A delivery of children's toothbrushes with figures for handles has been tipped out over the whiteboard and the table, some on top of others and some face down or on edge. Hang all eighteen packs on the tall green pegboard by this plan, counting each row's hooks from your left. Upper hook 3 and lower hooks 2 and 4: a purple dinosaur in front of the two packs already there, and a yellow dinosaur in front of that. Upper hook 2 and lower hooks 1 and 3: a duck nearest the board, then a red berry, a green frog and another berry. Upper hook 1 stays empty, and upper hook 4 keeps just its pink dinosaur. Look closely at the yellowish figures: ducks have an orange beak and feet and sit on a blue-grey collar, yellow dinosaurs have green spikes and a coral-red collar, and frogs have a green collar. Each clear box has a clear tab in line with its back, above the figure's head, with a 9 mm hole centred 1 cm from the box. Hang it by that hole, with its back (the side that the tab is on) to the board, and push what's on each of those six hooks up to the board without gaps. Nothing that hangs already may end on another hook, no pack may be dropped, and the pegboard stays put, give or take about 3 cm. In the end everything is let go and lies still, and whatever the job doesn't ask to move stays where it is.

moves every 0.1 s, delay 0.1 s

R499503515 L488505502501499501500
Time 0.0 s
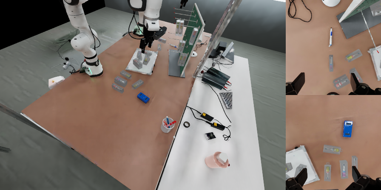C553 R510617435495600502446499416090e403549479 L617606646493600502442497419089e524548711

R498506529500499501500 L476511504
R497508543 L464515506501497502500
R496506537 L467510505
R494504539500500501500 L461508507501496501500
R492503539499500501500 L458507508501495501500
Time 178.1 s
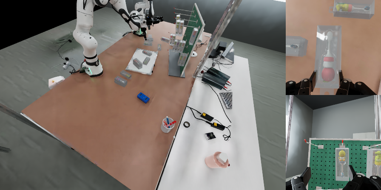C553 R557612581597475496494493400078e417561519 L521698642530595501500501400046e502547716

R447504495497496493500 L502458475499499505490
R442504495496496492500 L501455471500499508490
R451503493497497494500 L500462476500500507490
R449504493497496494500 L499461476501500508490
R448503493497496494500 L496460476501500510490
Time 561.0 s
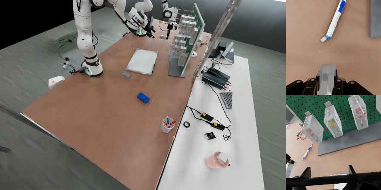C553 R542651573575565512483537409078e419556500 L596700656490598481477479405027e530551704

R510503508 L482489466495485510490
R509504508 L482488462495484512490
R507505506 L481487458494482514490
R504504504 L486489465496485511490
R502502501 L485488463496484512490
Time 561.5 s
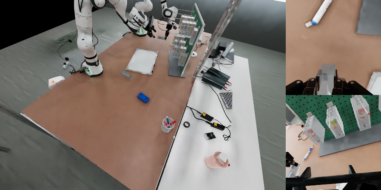C553 R544651575576564513484537409078e421557501 L588696646481594471499470405027e528550705

L482488460496482514490
R499498497 L479486455495479517490
R498497497 L478485453495478518490
R498498498 L478485453496477518490
R497498498 L479486453496477518490
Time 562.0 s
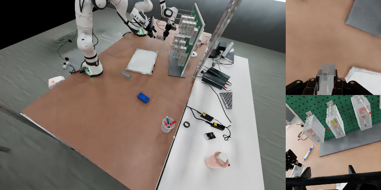C553 R545652575576564513484537409078e422558501 L580692634473587459526466410027e527550704

R497498499 L479486454497477518490
R497498498 L479486455497477518490
R497498498 L480487456497477519490
R498498498 L481487457496477519490
R498498498 L482487458496477518490
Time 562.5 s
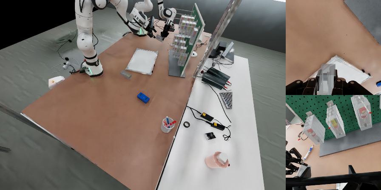C553 R545652575576564513484537409078e422558501 L572687619469578445557469424027e526550703

R497498498 L483487458497477518490
R497499498 L483487459497477518490
R497500498 L482487460496477518490
R497502498 L484487461496477518490
R498502498 L484487463496477518490
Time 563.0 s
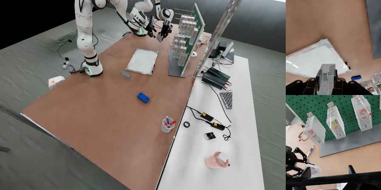C553 R545651575576564513484537409078e422557501 L566682606471567431581478445027e525550702

R498501499 L484488465496478519490
L484489466495478519490
L484489468495479520490
L484490469494480520490
L487494478497486516490
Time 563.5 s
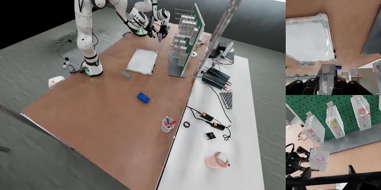C553 R544651575576564513484537409078e421557500 L561676594479554419596494471027e523550701

L487495479496489516490
L489495479496490516490
L489495479495490516490
L490500483498493512490
L489502485498494511490
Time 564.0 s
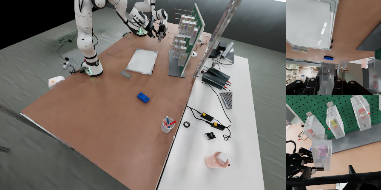C553 R544651575576564513484537409078e421557500 L559671588484545412599508486027e522550700

L490503485499495511490
L490503485498496511490
L490504485498496511490
L490505485498496511490
L490507484499496511490
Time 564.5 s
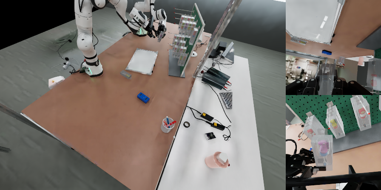C553 R544651575576564513484537409078e421557500 L557669585485540409598516491027e522550700

L490508485500497510490
L492510487501498508490
L493511489501499506490
L495512490501500505490
L495512491501500504490
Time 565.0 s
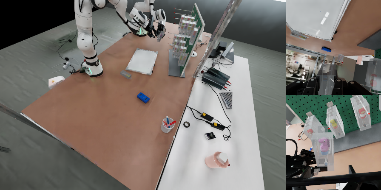C553 R544651575576564513484537409078e421557500 L556668583486537408598521494027e522550700

L495513491501500504490
L496513491502500504490
L496512492502500504490
L498509492
L501504493
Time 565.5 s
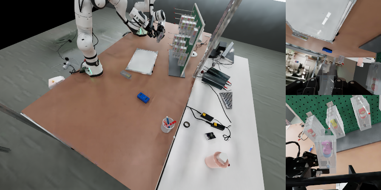C553 R544651575576564513484537409078e421557500 L554670582484538409597524494027e522551698

L502500495
L502498497
L502497500
L500498502
L500498502
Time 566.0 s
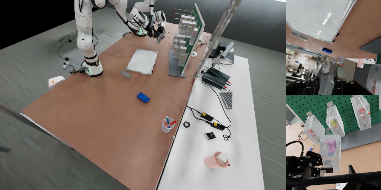C553 R544651575576564513484537409078e422557501 L555671580484538409597525494027e523552695

L500499502
L500499502
L500499502
L500499502
L500499502
L500499502
L500499502
L500499502
L500498502
L500498502
L499498502
R509506500 L499498502
R518511501 L499498502
R526516502 L499498502
R532520505 L499498502
R529517508 L499498502
R528517511 L499498502
R526515511 L499499501
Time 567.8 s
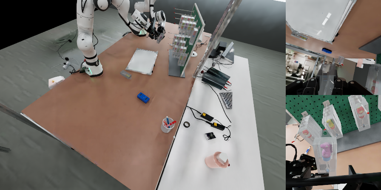C553 R549656573575565511482537409078e426560501 L555671580484538409597525494027e522552695

R524513511501498498500
R523511510501498498500
R521510509501498498500
R519509509501498498500
R516507508500498497500
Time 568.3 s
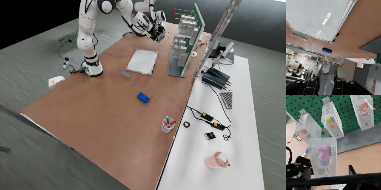C553 R554660574575565512482537409078e431564502 L554671581484538409597525494027e522552696

R516507508500498497500
R516507508
R516507508
R514505508
R512504507
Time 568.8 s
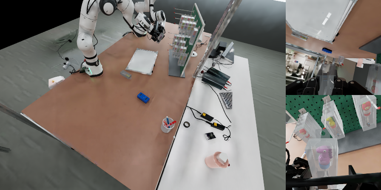C553 R557662575575565512483537408078e434566503 L554671581484538409597525494027e522552696

R510503507
R509502507
R509501506
R509501506
R508502506
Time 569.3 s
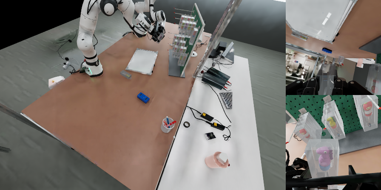C553 R558662575575565512484536408078e435567503 L554671581484538409597525494027e522552696

R506503505
R503502504501500500460
R501500502501500500460
R500498500501500500460
R499498499500500500460
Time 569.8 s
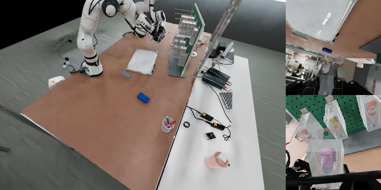C553 R560663577576564514485538409054e437569504 L555671581485538409597525494027e522552696

R499499497500501500460
R499499497500501500460
R498499497500501500460
R499499497500501500460
R499499497
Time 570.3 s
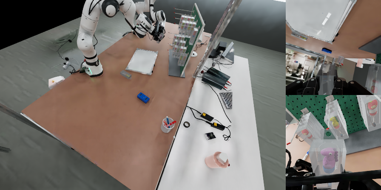C553 R560663577576564514485538409046e437569504 L555671581485538409597525494027e522552696

R499499497
R499499497
R498499497
R498499497
R498499497
R498499497
R498499497
R498499497
R499499497
R499499498
R499499498
hold
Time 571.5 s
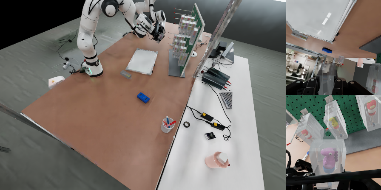C553 R560663577576564514484539409046e436568503 L554670581484538409597525494027e522552696

L501502501
L501502501
L501502502
L501502502
L501502502
L501502502
L501502502500500500531
L501502502500500500531
L501502502500500500531
